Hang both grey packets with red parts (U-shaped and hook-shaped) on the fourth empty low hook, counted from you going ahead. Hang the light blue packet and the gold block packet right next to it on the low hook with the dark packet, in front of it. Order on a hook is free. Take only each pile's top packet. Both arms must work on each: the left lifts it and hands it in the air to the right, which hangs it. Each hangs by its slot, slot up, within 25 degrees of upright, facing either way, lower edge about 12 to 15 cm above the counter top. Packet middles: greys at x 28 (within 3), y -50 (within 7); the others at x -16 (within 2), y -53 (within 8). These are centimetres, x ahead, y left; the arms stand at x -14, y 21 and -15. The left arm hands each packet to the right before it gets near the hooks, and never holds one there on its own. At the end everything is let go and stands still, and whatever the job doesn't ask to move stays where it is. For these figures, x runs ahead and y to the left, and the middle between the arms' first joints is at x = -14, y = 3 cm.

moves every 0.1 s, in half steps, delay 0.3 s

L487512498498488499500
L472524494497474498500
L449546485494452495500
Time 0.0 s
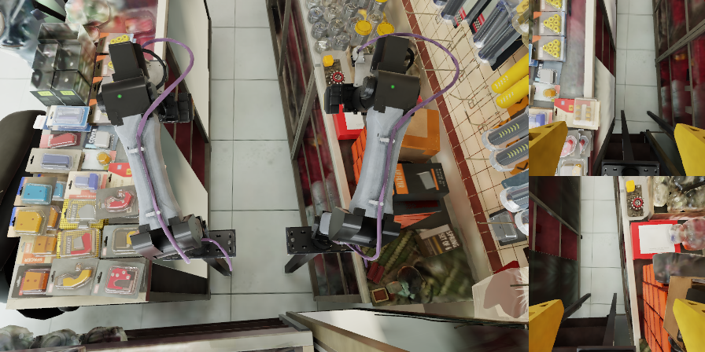C569 R555670361496587549600502504093 L444671355498588547600500505093

L428554480494434498500
L418554473497422500500
L416550469502416504500
L418548463505414506500
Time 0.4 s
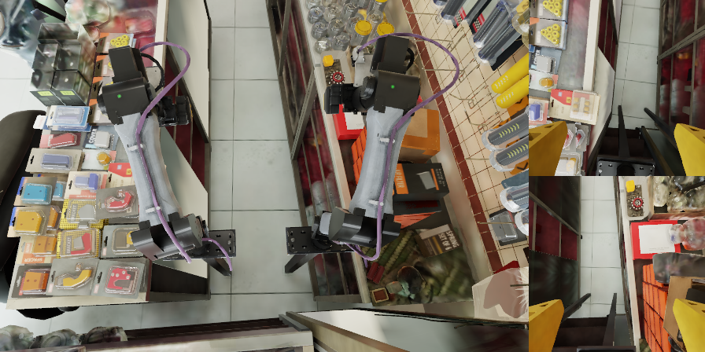C569 R555670361496587549600502504093 L439679352494592539598497522093

L417548457507412507500
L419550451507412510500
L422550448507412510500
L426550442508412513500
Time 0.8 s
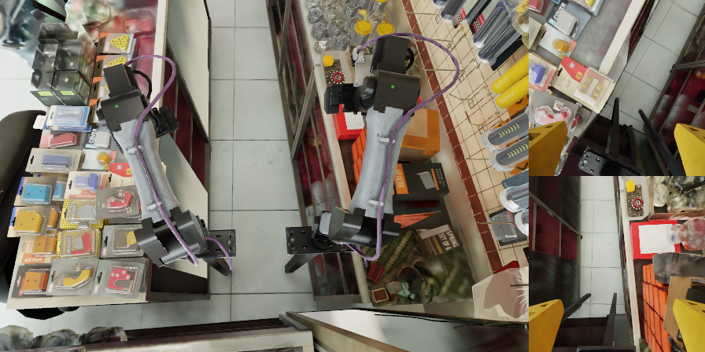C569 R555670361496587549600502504093 L428691346480594528581500558093

L429548438508410516500
L433548432510410520500
L437548427509412521500
L443548419510412524500
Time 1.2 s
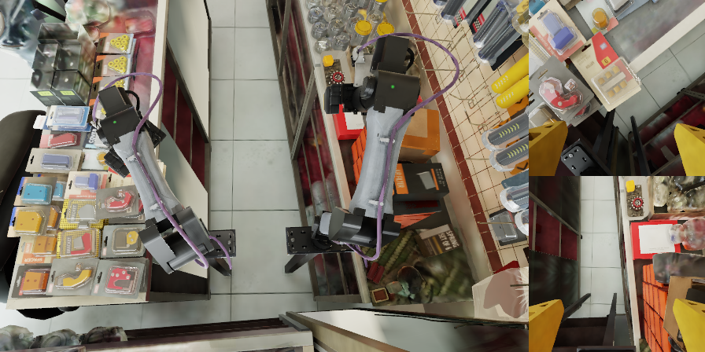C569 R555670361496587549600502504093 L420701338470594517555503583093

L447546417510412527500
L458536428508424526500
L463522441508438526500
L471504464509458521500
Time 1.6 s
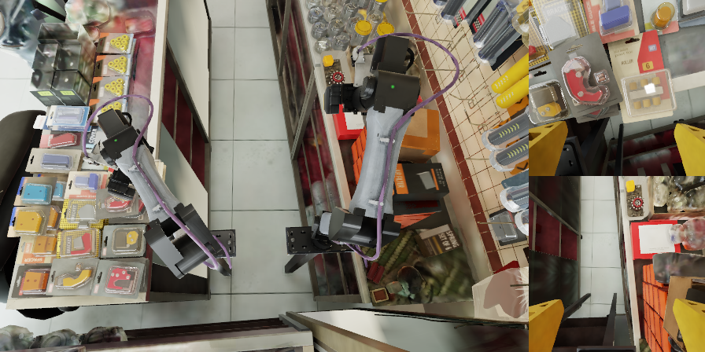C569 R555670361496587549600502504093 L412714324460592499511505599093

L478492479507474517500
L484486488505486514500
L489486492502490511500
L491488489500492510500
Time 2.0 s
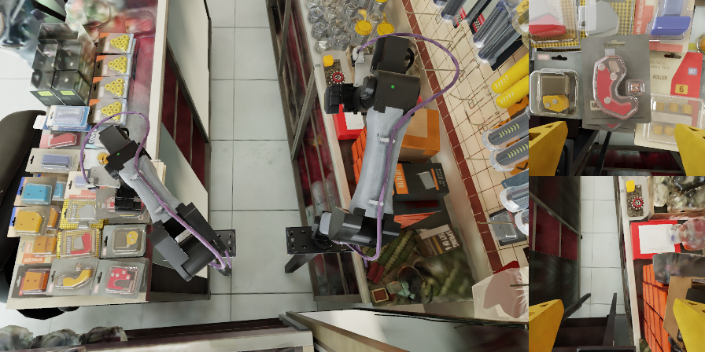C569 R555670361496587549600502504093 L409718317456589492488503599093

L491488489499492509500
L493490490500494507500
L496496492
L498498496
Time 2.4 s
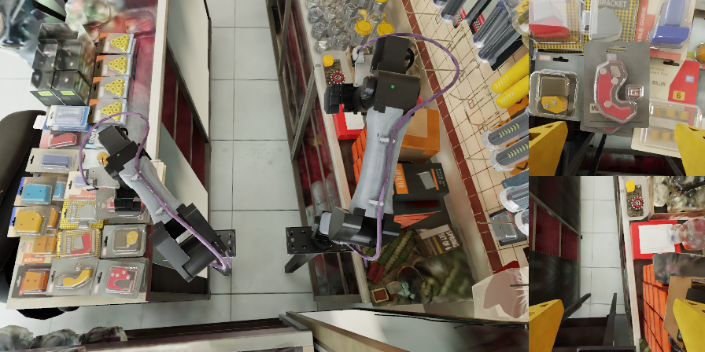C569 R555670361496587549600502504093 L408717317453588492485501599093

hold
hold
hold
hold
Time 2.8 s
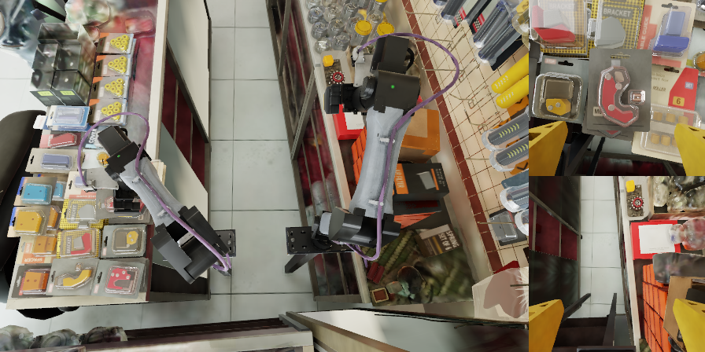C569 R555670361496587549600502504093 L407716316451587491483501598093

L486500512503516510492
L471498526508530523492
L471512519512530528483
L475520511518524530487
L484532501510514520493
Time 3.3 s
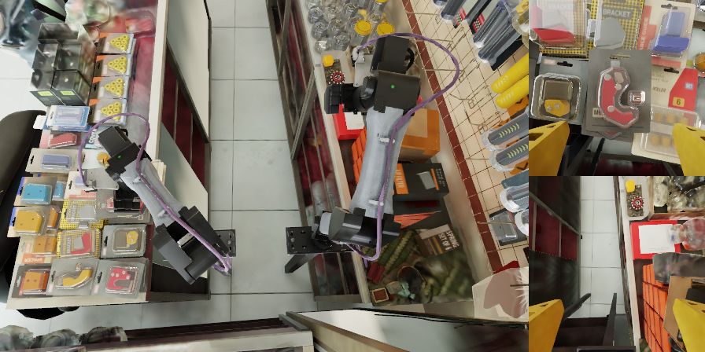C569 R555670361496587549600502504093 L406718316449586493486499599086

L492538497503510510500
L493532507497508500500
L491530509492506494500
L489522512491506491500
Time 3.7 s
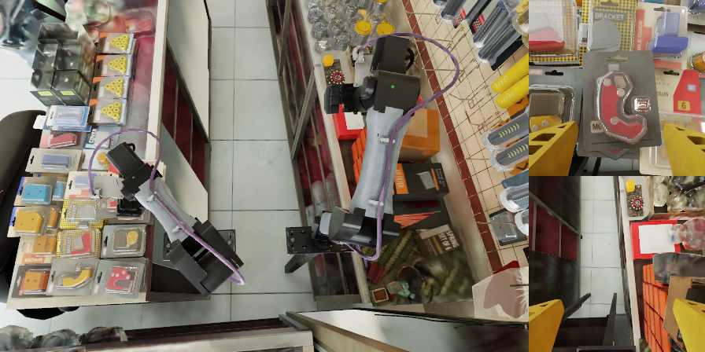C569 R555670361496587549600502504093 L406724314441581500492494600073

L490520510491506491500
L492506511495506496500
L491498516500508500500
L495498514500508500500
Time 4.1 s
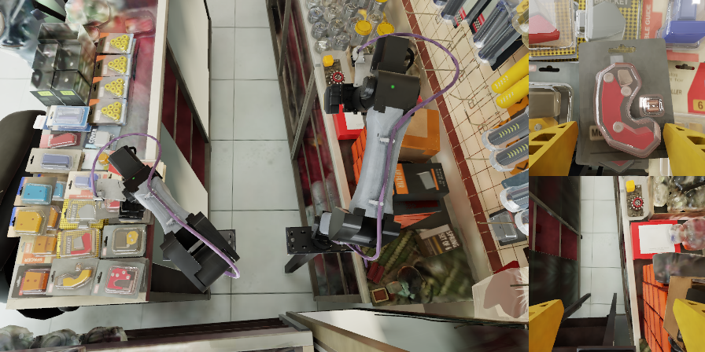C569 R555670361496587549600502504093 L406730313445583496492500600073

L495498514500508500500
L495498514501506498500
L495498514500506497500
L496498512500506497500
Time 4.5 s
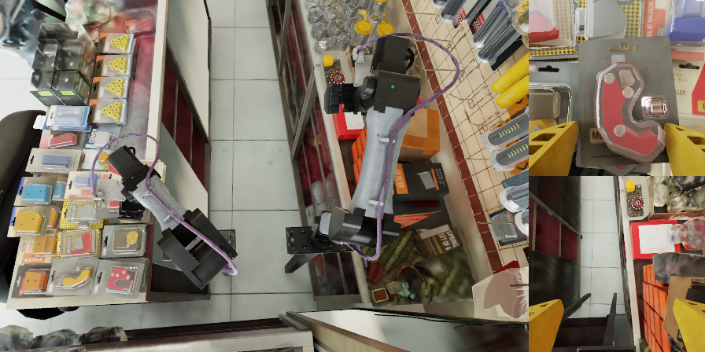C569 R555670361496587549600502504093 L405730313444583496492500600073

L497498510
L500498507
L501498506
L501498506
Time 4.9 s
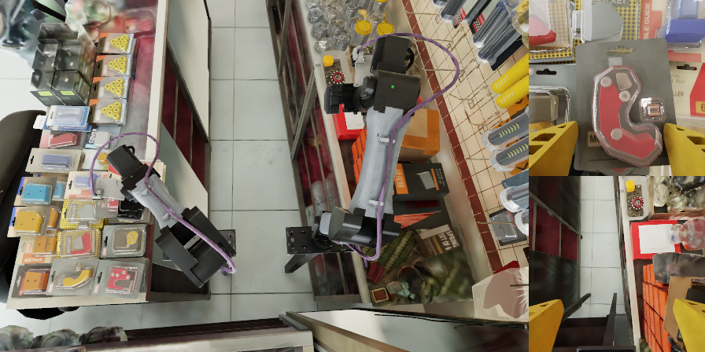C569 R555670361496587549600502504093 L404730314444583496494501600073

L502498504
hold
hold
hold
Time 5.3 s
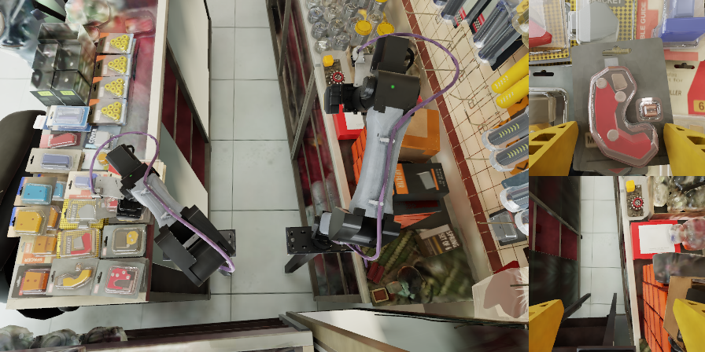C569 R555670361496587549600502504093 L404730315445583497495500600073

hold
hold
L501500496
hold
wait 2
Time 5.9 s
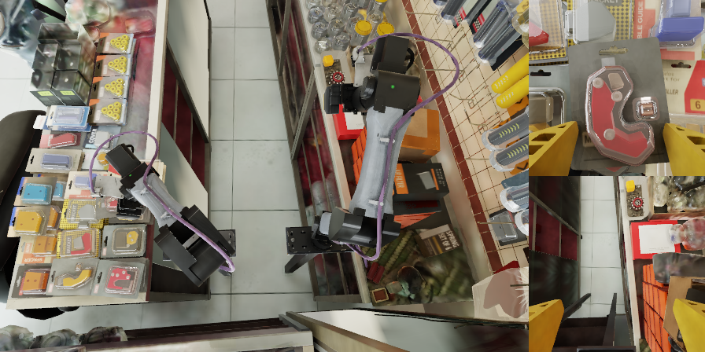C569 R555670361496587549600502504093 L404730315445584498496500600073

hold
R492502521506504509500 L500498500500498503492
R484502543514508518500 L500500500500498503492
R466502577524514535500 L500498500500500503483
R454498605534518552500 L498498499500498503483
R440488620540518564500 L498498499500498503483
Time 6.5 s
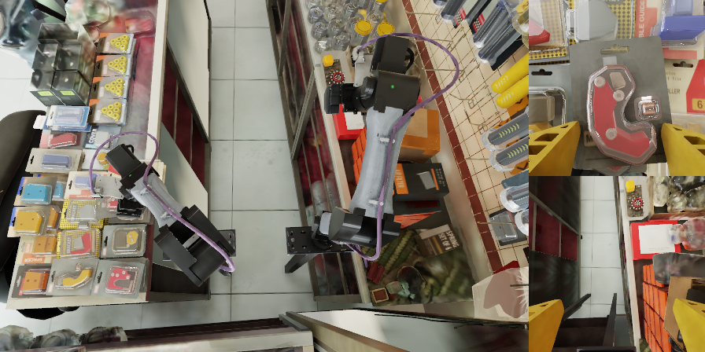C569 R555671362496587550600503503093 L405730315446584497495500600066

R431480623543516571500 L498496499500498503483
R423468617542512575500 L498480499500498503483
R417460610541508579500 L498466499500498503492
R415456597537502581500 L505432504502500501492
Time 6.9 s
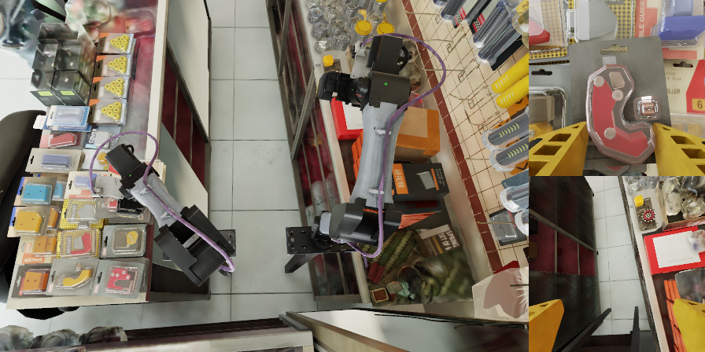C569 R550675376482577561596527494093 L405730315446584497495500600052

R412452584534496582500 L509406509502502501492
R409448567530490581500 L520400527507510497490
R406444555527484582500 L532414541510516493490
R405444535522476582500 L545446570517528483490
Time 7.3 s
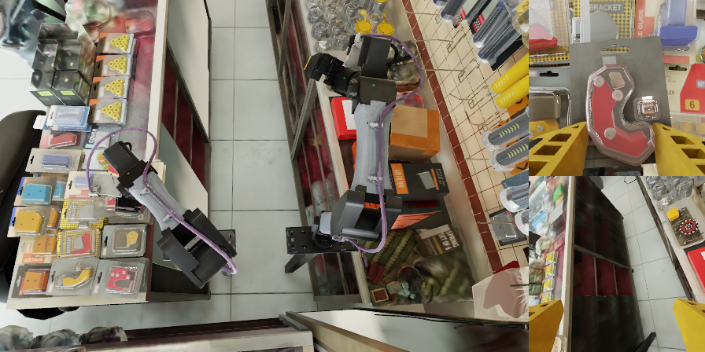C569 R539676389462558572580559494093 L404721316445583499495498600052

R404446519518470580500 L556468600526540474490
R405448495514462577500 L568482628534550470490
R405450478510454574500 L575488646539556467490
R408456453505448568500 L584482653542562466490
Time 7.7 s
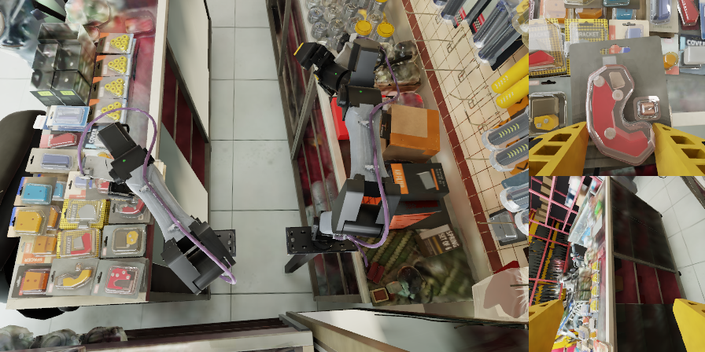C569 R528675396441535573552585502093 L408708326446583512506489599052

R411460435501442563500 L587468659548564468490
R425464430499446549500 L596454661551568470490
R439466434500450537500 L605444658553570472490
R462466453505466524500 L615438648552574473490
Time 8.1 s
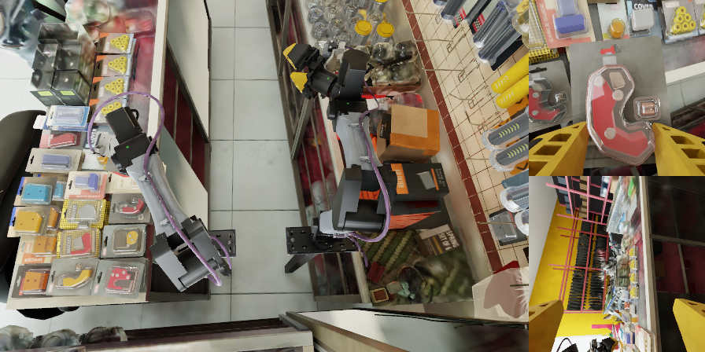C569 R515675391421512560519598505093 L419707344466587536527472592052

R476470468508478513500 L622430638552574473490
R484476481508486506500 L629424626552576473490
R487484488506490502500 L636420616552576473490
R488490489503492502500 L642414601553578472490
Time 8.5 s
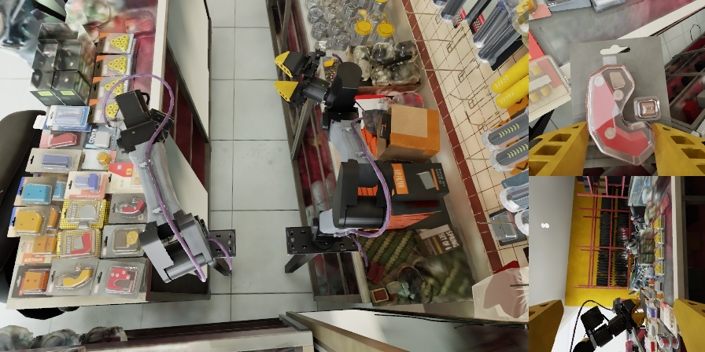C569 R509672385411500545502600506093 L434702363492581558547451574052

R489490492503494502500 L647412587553580472490
R492492494 L649406571553580472490
R497496498 L651402558553582472490
L653400542551582470490
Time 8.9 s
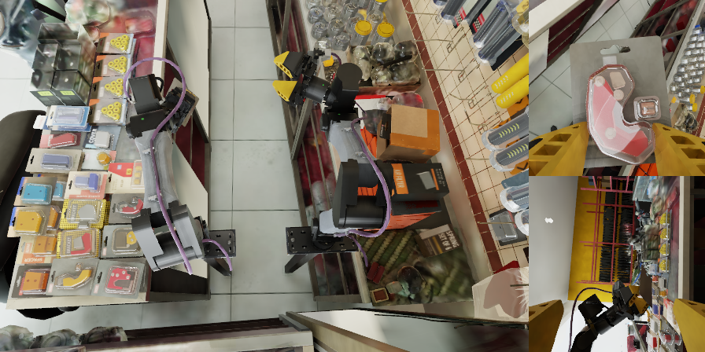C569 R508670383410498543501600507093 L453694376523569569557433548052

L652398529551584470490
L648400511550584472490
L644400499551584470490
L621412489546574474490
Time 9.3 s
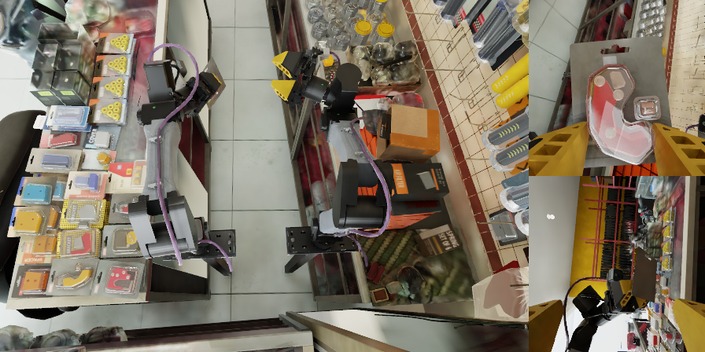C569 R508670383409497541500600509093 L474685382554553565558420517052

L598424485541564478490
L563442489533546485490
L539456494528532488490
L524466498523524492490
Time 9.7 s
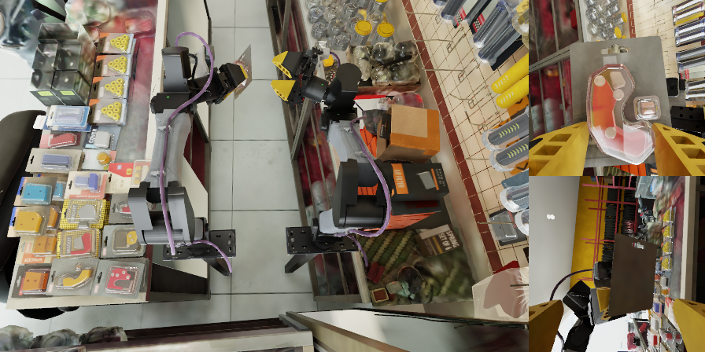C569 R508670383409497541500600508093 L490677382576538553550414491052

L520472500520520492490
L518476499519518494490
L517476500519518494490
L516480499516516495490
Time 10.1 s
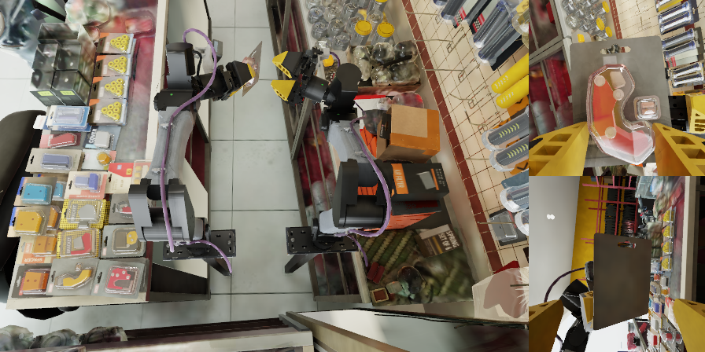C569 R508670383409497541500600508093 L494673381582532548545412483052

L513482499512512497490
L510488497508508499490
L504492498
hold
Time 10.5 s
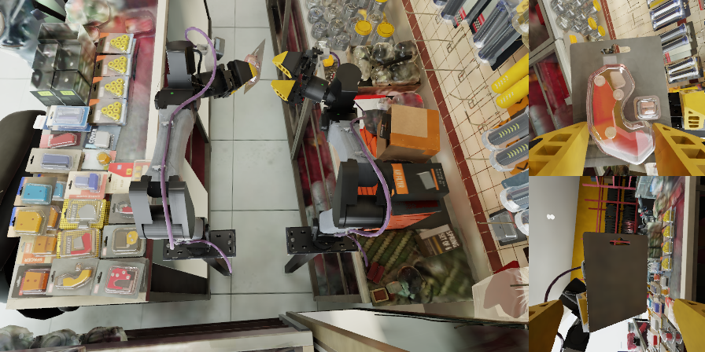C569 R508670383409497541500600508093 L496671381585528545542413474052

hold
L497504500
L497504500
L497504500
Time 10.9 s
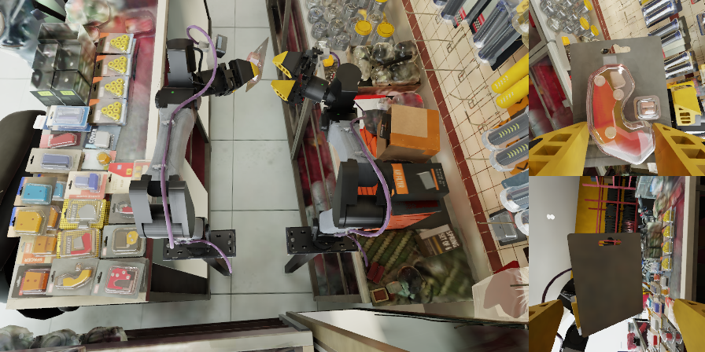C569 R508670383409497541500600508093 L497670381586526543541414470052

L497504500
L497504500
L497504500
L497504500
L497504500
L499508504496498499490
L500514507493498500490
L504512505
L505510504496500499490
L519504494497504500490
L535504486497510500490
L550504479497514500490
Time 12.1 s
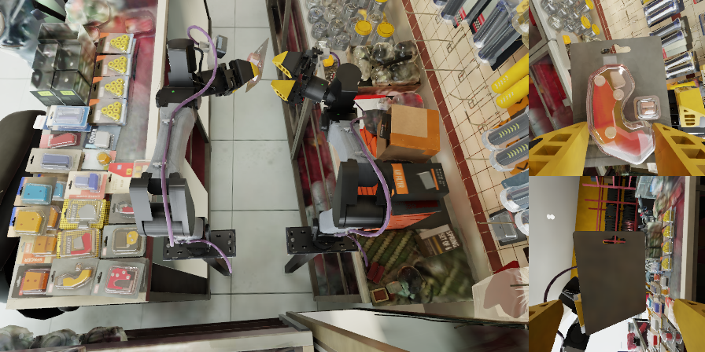C569 R508670383409497541500600508093 L497671381586527543541413472052

L555504476497516500490
L553504474497516500490
L552504473497516500490
L546504474497514500490
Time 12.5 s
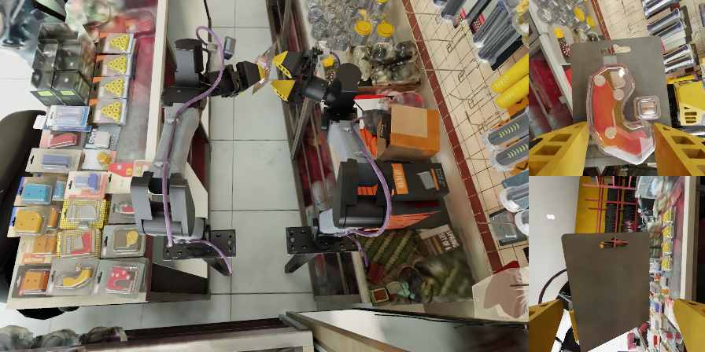C569 R508670383409497541500600508093 L504671378589527537539413469052

L543504475497512500490
L527504483497508500490
L513504492
R500500500502498504500 L497504500495500494490
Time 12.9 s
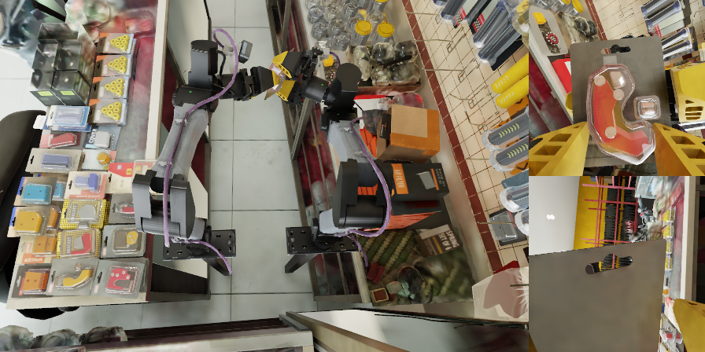C569 R508670383409497541500600508093 L512671374592527528536413466052

R500500500504498508500 L493506503491500486490
R500498500506498512500 L490506503488502479490
R500490497508498516500 L488508503487504473490
R500486497510498517500 L483502507488504472490
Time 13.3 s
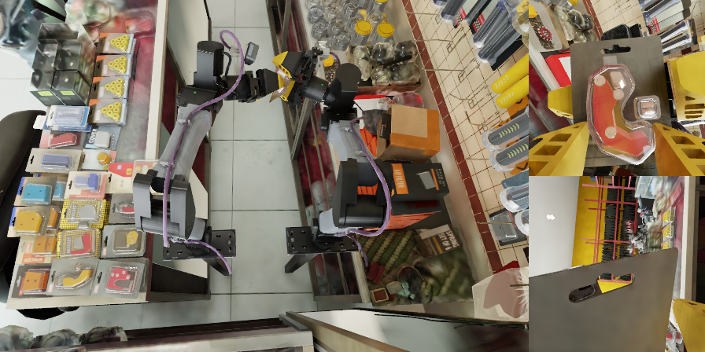C569 R508670383409497541500600508093 L513671373593526527535413465052

R499482494511498518500 L483498507491504471490
R500480493513498519500 L483492507493504473490
R500480493513498519500 L481490506494504471490
R499480494511500515500 L485490504496504478490
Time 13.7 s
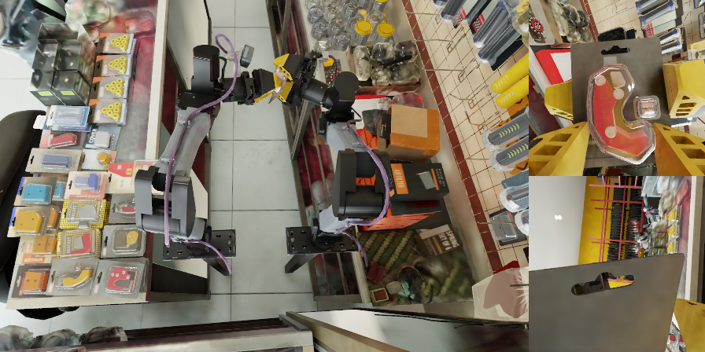C569 R508672384409489540493599510093 L512673374595517525524407473052

R499480494507500510500 L488488499501504486490
R501480496505502506500 L494486495503502492490
R501486498504502505500 L494492495504500495490
R500492500 L494496498
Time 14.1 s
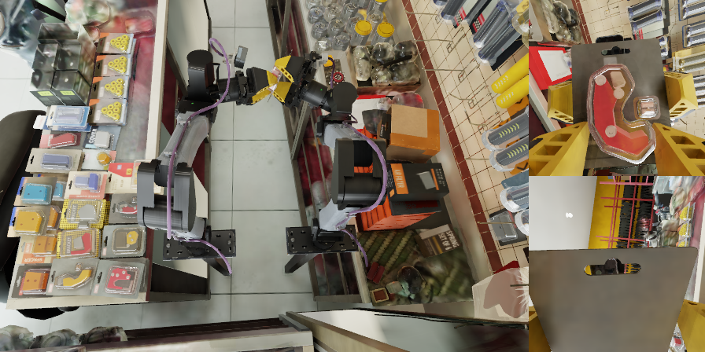C569 R508671383409482538487598514093 L510672375597508522514404477052

R500494500 L493498500
L493500500
L493502500
R504500505 L494500501
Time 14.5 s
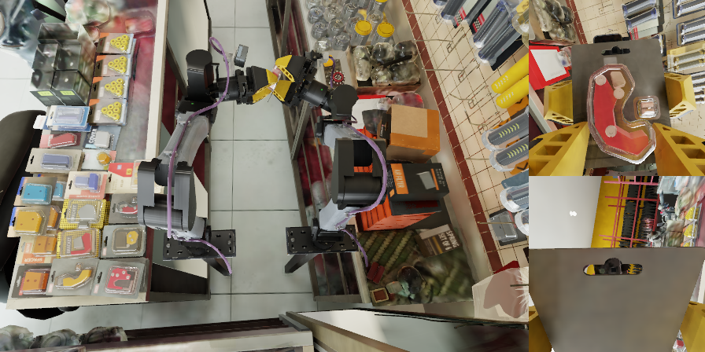C569 R508669383409480537485598516093 L510671375598506521512404476052

R504498505
R502498504
L505502496
L505502496
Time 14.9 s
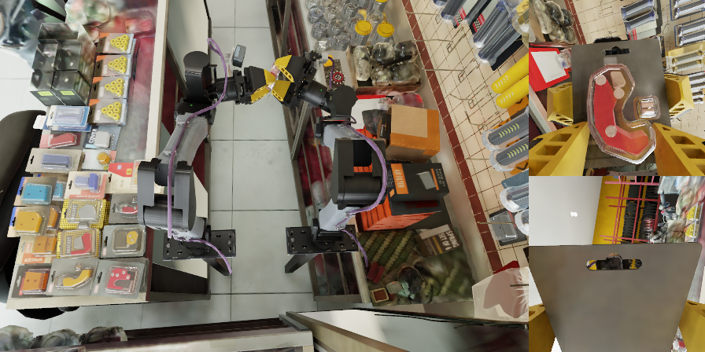C569 R507670383410480538485598515093 L509671376597505522511404475052

L505500496
hold
hold
hold
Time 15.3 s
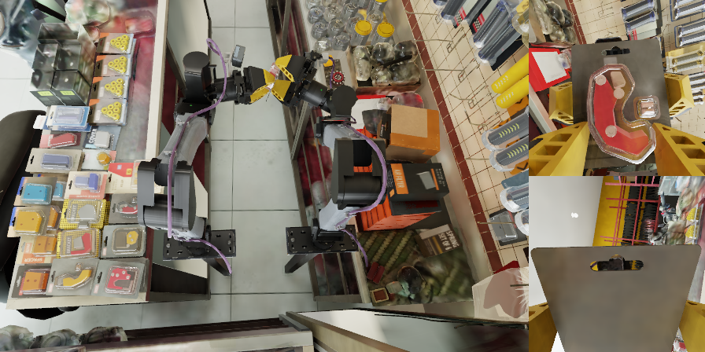C569 R507669383410480538484598515093 L509672375597506522511404476052

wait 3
R500500500500500500492
R500500500500500500492
R500500500500500500483
R500500500500500500492
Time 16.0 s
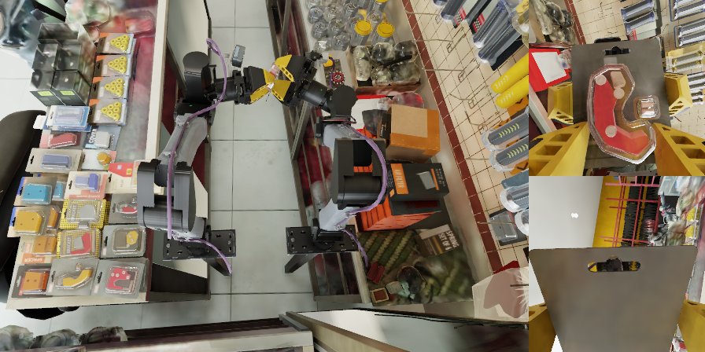C569 R508669383410479539484598515090 L509671375597506523511404476052

R500500500500500500483
R500500500500500500492
R500500500500500500492
R500500500500500500492 L501500498500502500514
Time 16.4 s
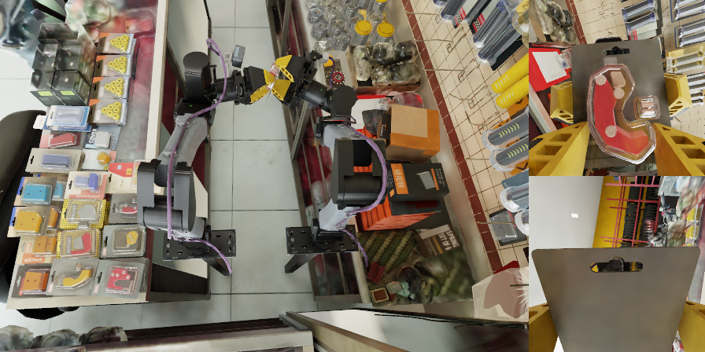C569 R508669383410479539484598515090 L509671375597506523511404476052

L500500500500502500513
L500500500500500500510
hold
hold
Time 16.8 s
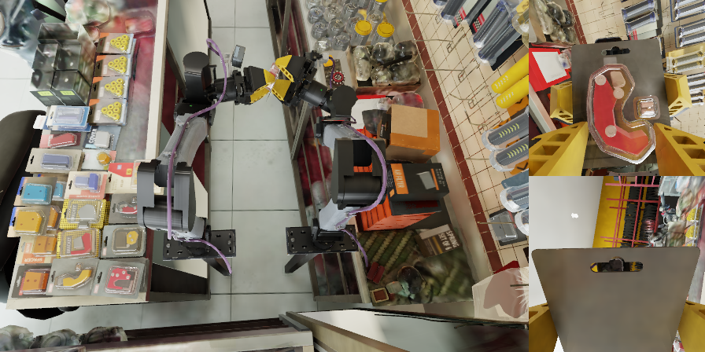C569 R508670383410479539484598515090 L509671375597506523512404475064

hold
L483500503
L465500504500498500500
R505492524501512498490 L427498512503490502500
R511488550504524498490 L395496518505482504500
R524482589507544490490 L365496523511468508529
R534474616510560483490 L352498523515460511529
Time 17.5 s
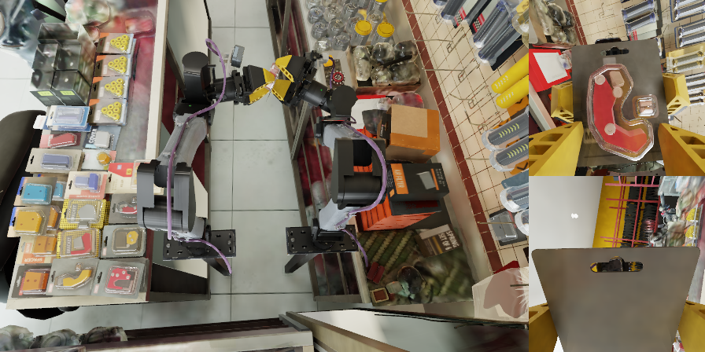C569 R508670383410480539485598515090 L506672376597506525513404476064

R542484622508568471490 L341502518515452516515
R546500617503570462490 L335508513516446519500
R547514598498568452490 L330518503512442524500
R550518584496564445490 L326526495510440527500
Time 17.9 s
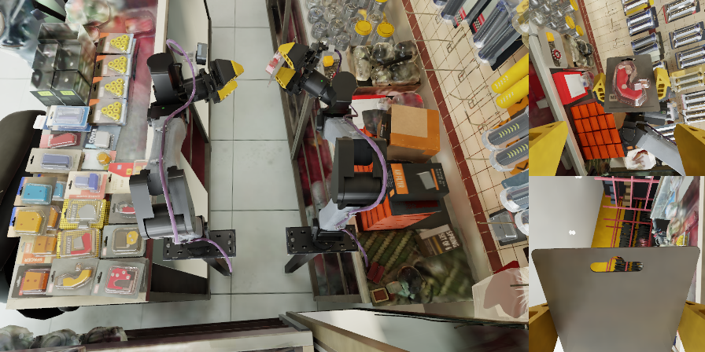C569 R512668398421484559494598519090 L482671381588509547523406474092

R554522562494556436490 L328536479504438528500
R558520547492550433490 L329542467500438527500
R557516527491542427490 L334546449496438529500
R555510513488536425490 L337546438493438530500
